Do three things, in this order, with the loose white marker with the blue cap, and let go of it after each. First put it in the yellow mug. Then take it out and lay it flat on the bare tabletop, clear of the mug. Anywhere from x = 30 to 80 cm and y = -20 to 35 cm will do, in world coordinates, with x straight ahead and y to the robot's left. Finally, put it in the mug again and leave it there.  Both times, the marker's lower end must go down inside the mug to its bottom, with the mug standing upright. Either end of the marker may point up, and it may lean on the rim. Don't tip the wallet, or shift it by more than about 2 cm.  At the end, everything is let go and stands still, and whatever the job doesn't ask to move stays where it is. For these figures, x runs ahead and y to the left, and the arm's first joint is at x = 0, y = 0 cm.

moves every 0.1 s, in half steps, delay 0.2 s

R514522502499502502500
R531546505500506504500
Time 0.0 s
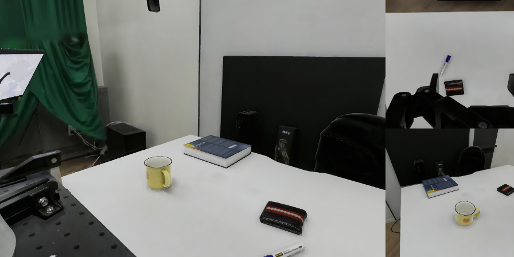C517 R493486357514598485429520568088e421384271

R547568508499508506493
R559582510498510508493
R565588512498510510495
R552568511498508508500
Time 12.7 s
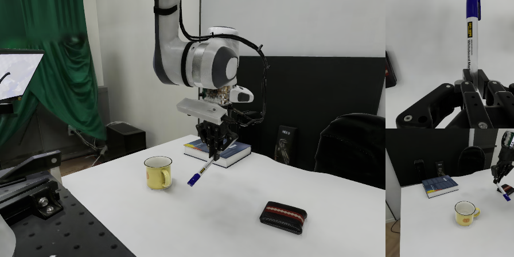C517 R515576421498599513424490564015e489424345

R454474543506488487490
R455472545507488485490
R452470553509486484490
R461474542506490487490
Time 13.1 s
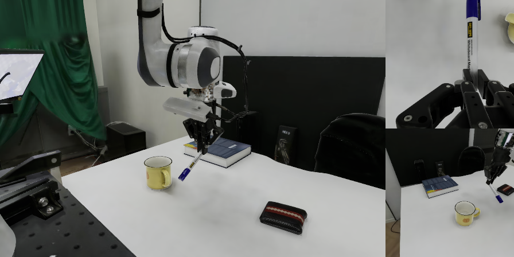C517 R506574429502598518420491559015e482424350

R460474545506488487490
R459474552508488488490
R456472561509486484490
R465476552508490488490
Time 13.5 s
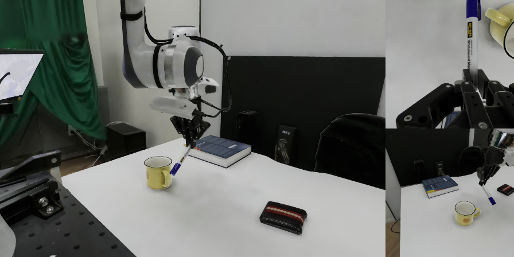C517 R497572437506597523416492553015e475424354

R461478557508490486490
R460480563508488486490
R455480570511486485490
R468486556508490488490
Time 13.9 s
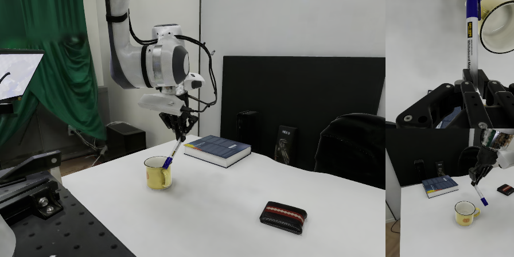C517 R489569445509595529412494547015e467424357

R471490555508490488490
R477492551507492490490
R479492550507492490490
R488494541506494492490
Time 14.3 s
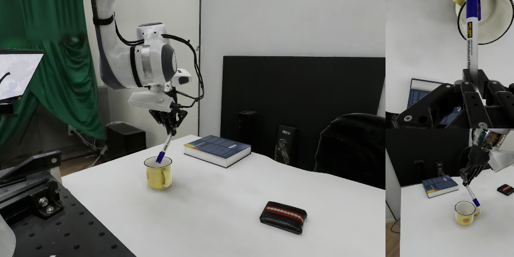C517 R482567452511594533409496542015e460425359

R490496537506494492490
R494496532503496493490
R495496531503496493490
R496496527503496493490
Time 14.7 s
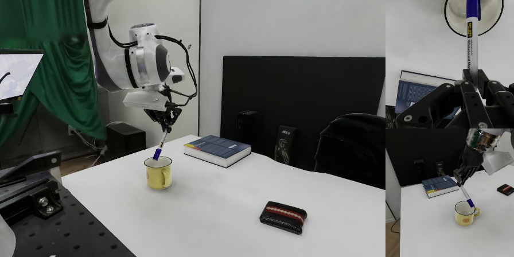C517 R478567457512592536408497539015e456427361

R497496525503498493490
R497496525502498495490
R498496523502498495490
R499494522502498495490
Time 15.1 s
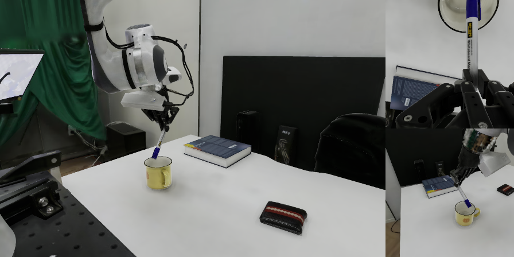C517 R476566459513592538407498537015e454428361

R502494521502498495490
R503496517
R507496514
R508498512
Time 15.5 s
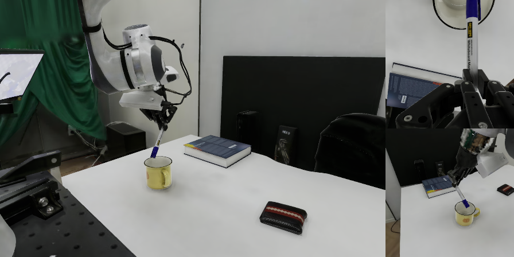C517 R475566461514591538407499536015e452428362

R508498510
R508498510
R508496510
R507496510
R504498506
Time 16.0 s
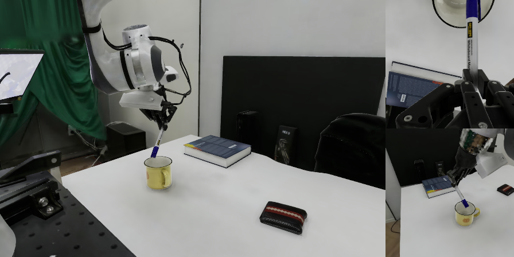C517 R475566462514591539407499536015e452429362

hold
hold
hold
hold
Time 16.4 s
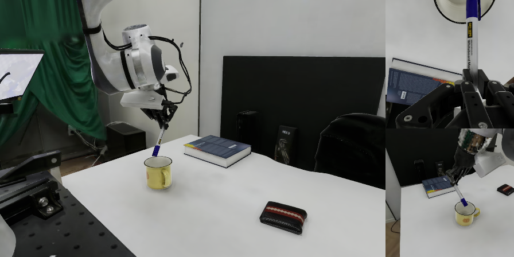C517 R475566463515591539407500536015e451430362

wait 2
R501522494503500499490
R502544490505500498490
R501566487508500497490
R499576488510500498490
R498560495510500498490
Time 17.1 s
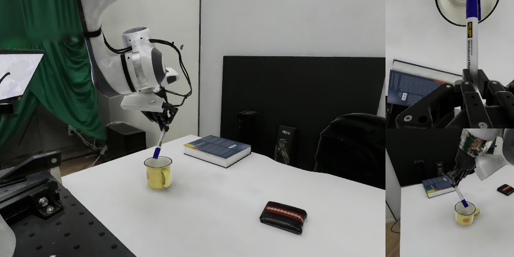C517 R476569462516590540407501536015e450431363

R498550499510500498490
R500540500508502497490
R499532502507502499490
R498530499
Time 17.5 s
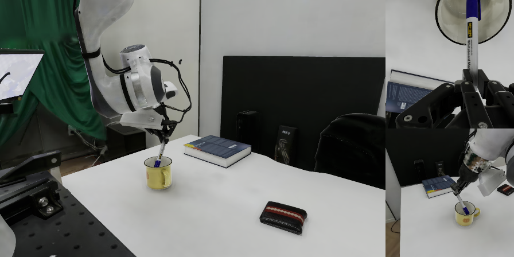C517 R476579459517589543407501536015e448440366

R498526499
R501522498
R501520498
R499518497
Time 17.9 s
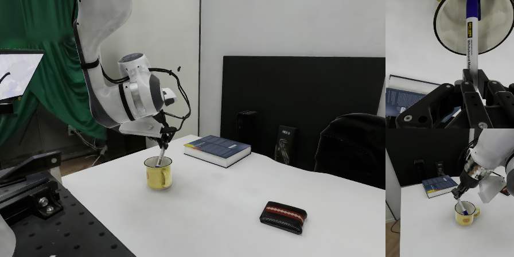C517 R475584458517588544407501536015e446444367

R498516499
R498514499
R498512499
R500508500
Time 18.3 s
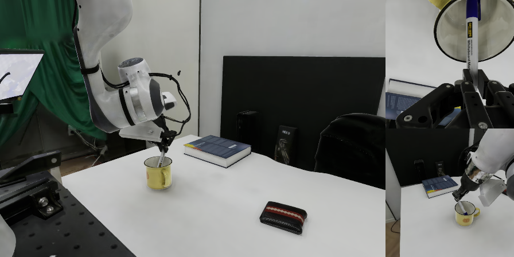C517 R475586458517588544407501536015e446446368

R500504500
hold
hold
hold
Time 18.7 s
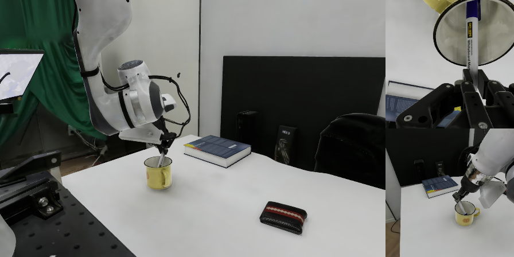C517 R475587458517588544407501536015e446447368

R500500500503500499528
R500500500503500499528
R499500497502500501527
R499500497500500500517
R497482488500500500507
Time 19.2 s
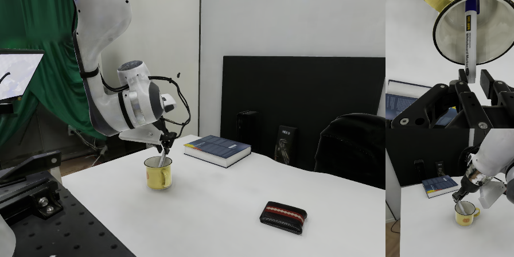C517 R475587458518588545407500536035e445447368

R494466480
R491456472497500501500
R487448466493500501500
R487448466492500503500
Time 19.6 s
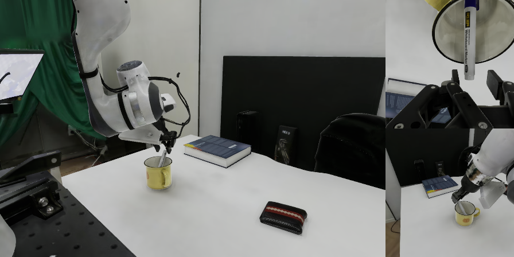C517 R475586458518587546407500536043e445447368

R490454465490500502500
R492464465490500502500
R491474467488498501500
R491482472490498502500
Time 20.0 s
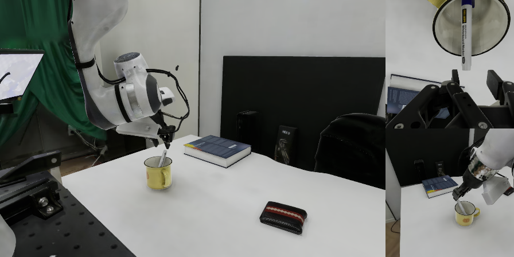C517 R474580456518587546407499537043e444441366

R491486476490498502500
R490490478490496502500
R491490481490496502500
R490490482490496502500
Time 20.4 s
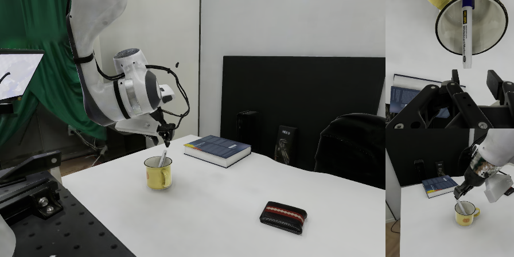C517 R474579455518587545407499538043e444439366

R493488486493496501500
R498490490
R502494492
R502500496
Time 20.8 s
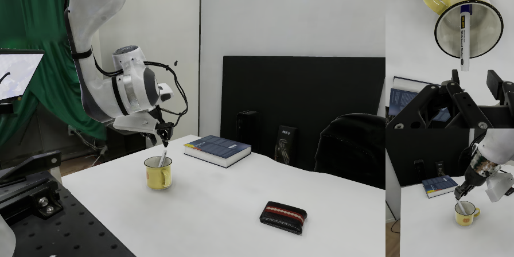C517 R473578453517589542407500536043e444436365

R503504499
R501506503
R500504504
R500504504
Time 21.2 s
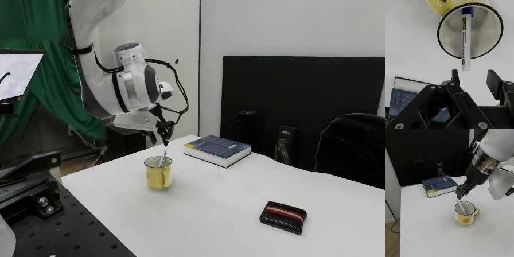C517 R473577452516590542407500536043e445435365

R500504504
R500504504
R500504504
R500504504
R500504504
R500504504
R500504504
R500502504
R500502504
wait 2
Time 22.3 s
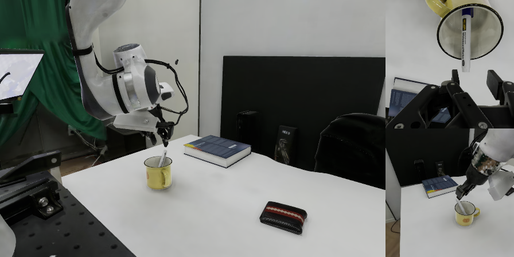C517 R473578452516590542407500536043e445435365

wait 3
R506516507502504501500
R509532513502506501500
R512538517502508501500
R513542519502506501500
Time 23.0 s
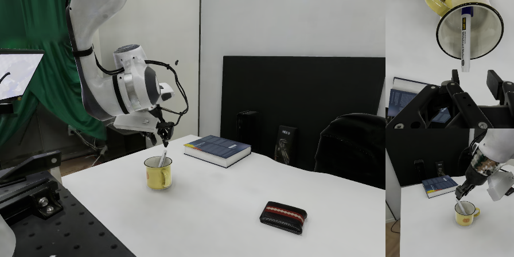C517 R473579453516589542407500536043e445437365

R513538519
R513532519
R514524517
R513520515
